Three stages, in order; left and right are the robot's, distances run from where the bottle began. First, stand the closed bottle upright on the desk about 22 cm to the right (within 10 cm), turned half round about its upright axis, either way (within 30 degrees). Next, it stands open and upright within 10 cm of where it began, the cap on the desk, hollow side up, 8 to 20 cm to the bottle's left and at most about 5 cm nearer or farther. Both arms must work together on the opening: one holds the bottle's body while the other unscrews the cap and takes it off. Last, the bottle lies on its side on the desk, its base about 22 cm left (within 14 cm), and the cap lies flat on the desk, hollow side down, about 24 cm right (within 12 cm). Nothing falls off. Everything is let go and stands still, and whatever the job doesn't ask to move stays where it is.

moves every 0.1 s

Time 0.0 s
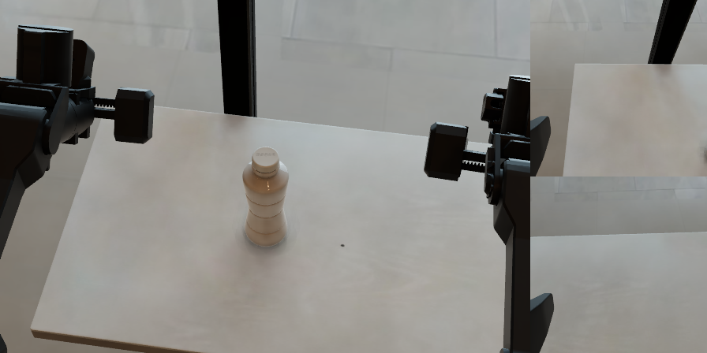C552 R565714428517566573598497479087 L440713448515565575598497483087

R488502503498493497486
R477504506496486495486
R460506511494475491500
R450508514493469489500
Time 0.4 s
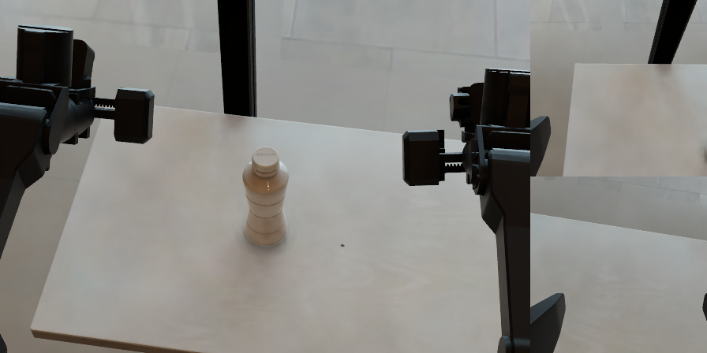C552 R554716431505569572599489504072 L440713448515565575598497483087

R443509515493465488500
R444510515494465488500
R444510515496465488500
R444512515496466489500
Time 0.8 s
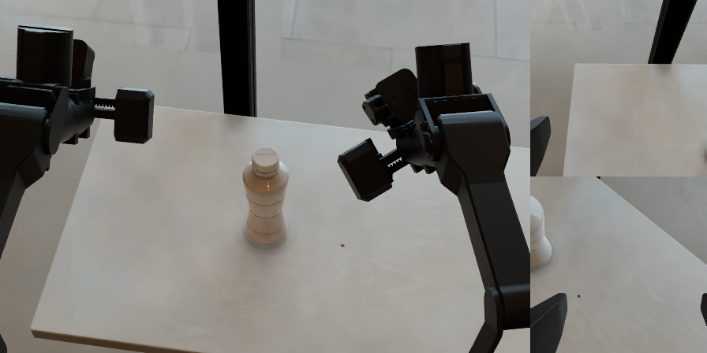C552 R534720436485575564586477546072 L440713448515565575598497483087

R444513515497467489500
R445514516498468490500
R447516516499470492500
R448519516499472493500
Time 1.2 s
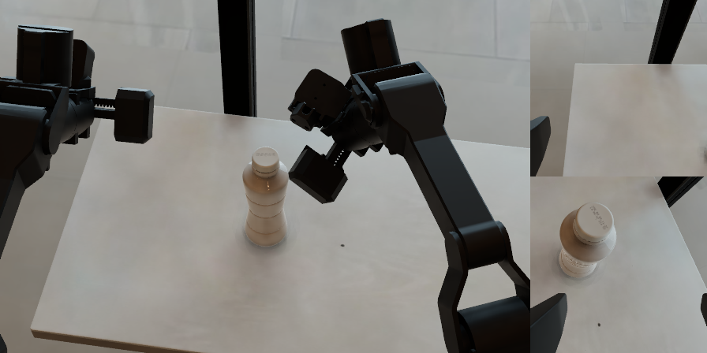C552 R509728443467581549549470582072 L440713448515565575598497483087

R462520512500480495500
R475520509501487496500
R490512505500495498500
R497504502
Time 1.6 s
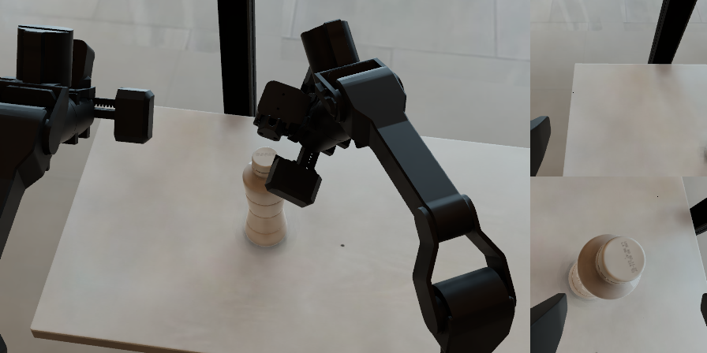C552 R500735445463583543534469589072 L440713448515565575598497483087

hold
hold
hold
R498504503496499500500
R495508505491498500500
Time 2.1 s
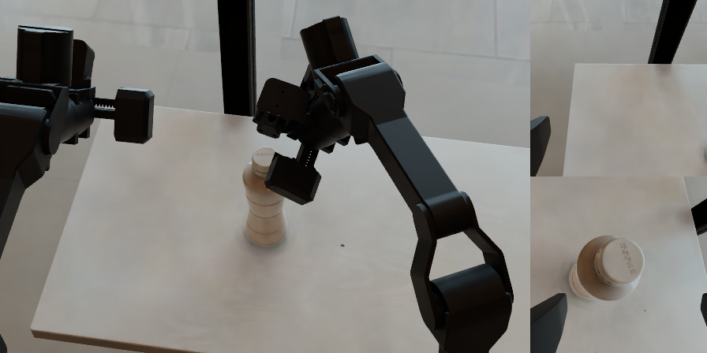C552 R500735446463584540533472590072 L440713448515565575598497483087

R490519509484497499500
R486526511480497499500
R487529511483498499500
R488529508487499499500
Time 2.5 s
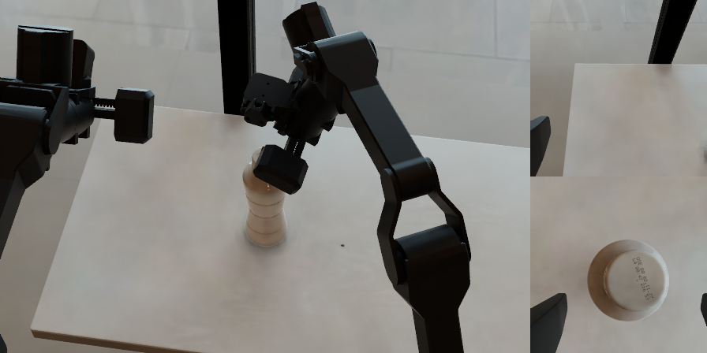C552 R495745450463591518530494595072 L440713448515565575598497483087

R490524505493499499500
R493519504
R496510502
R498504500
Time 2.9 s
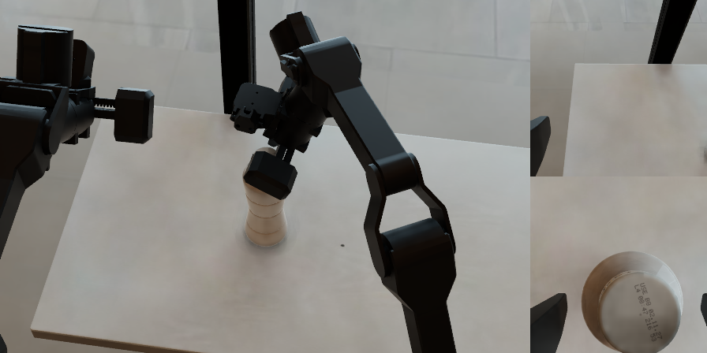C552 R493752451463592514530498596072 L440713448515565575598497483087

hold
hold
hold
hold
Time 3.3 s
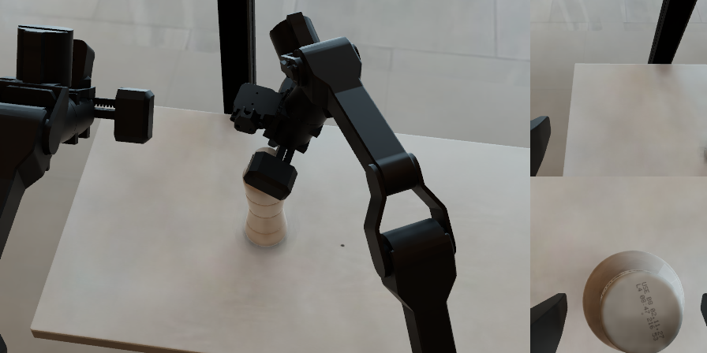C552 R493752451463592513530498595072 L440713448515565575598497483087

R501501500500500500460
R500500500500500500460
R500500500500500500465
R500499500500500500485
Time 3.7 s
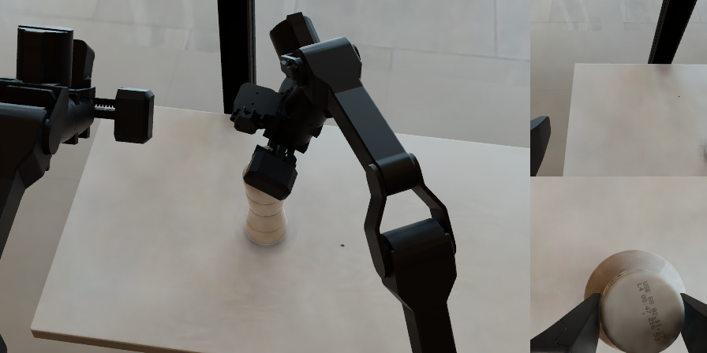C552 R493752451463592514530498595036 L440713448515565575598497483087

R500501500500500500488
R500500501500500500488
R500500500500500500488
R500490500501500501490
R500482500502500501490
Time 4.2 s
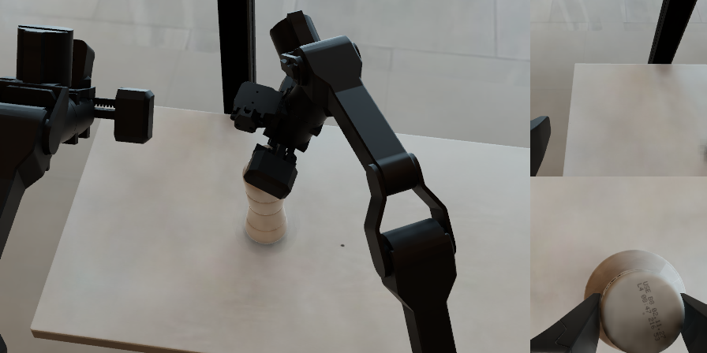C552 R493750451463592514530497595036 L440713448515565575598497483087

R500486500
R500495500
hold
hold
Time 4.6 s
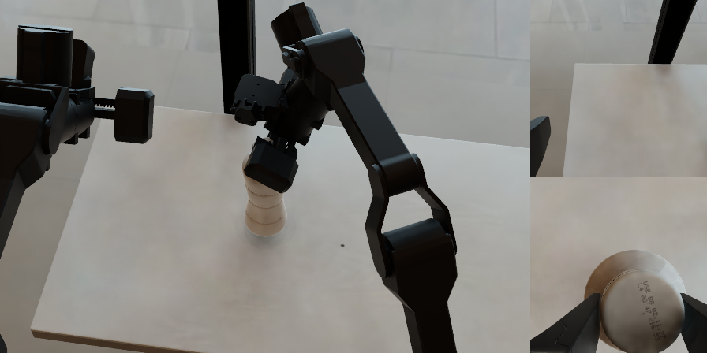C552 R493747451463591515530496595036 L440713448515565575598497483087

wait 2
R505500498500507500490
R510500497500515500490
R521500494499530501490
R530500492499541501490
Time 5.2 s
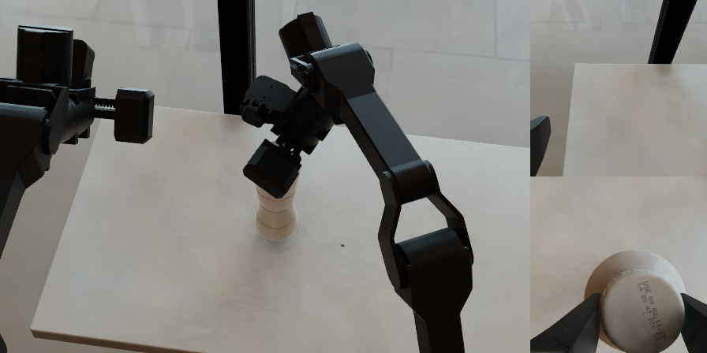C552 R498747449468592525555497583036 L440714448515565575598497483087

R535500490499547501490
R535500490499548501490
R535500489499548501490
R536500489500548502490
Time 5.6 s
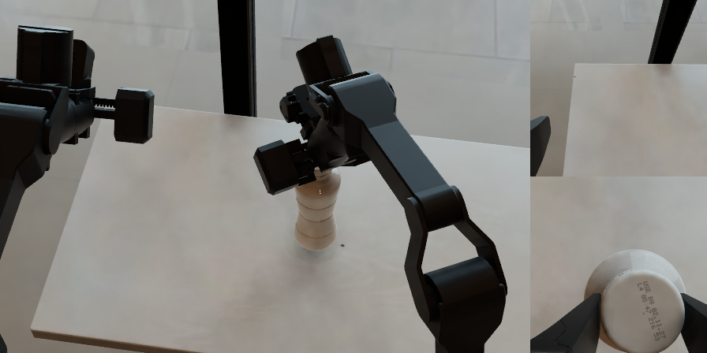C552 R512747446491592538595496532036 L440714448515565575598497483087

R537501488500548502490
R537501488499548501490
R536500488499547501490
R536500488500547501490
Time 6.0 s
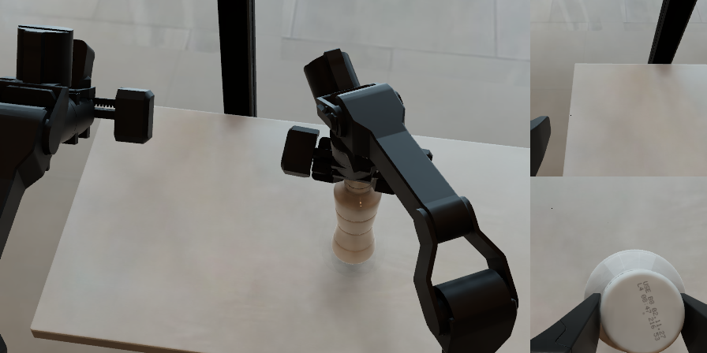C552 R527747441516592535594496467036 L440714448515565575598497483087

R536501488500548501490
R535500487500548501490
R535501487500548502490
R535500487500547502490
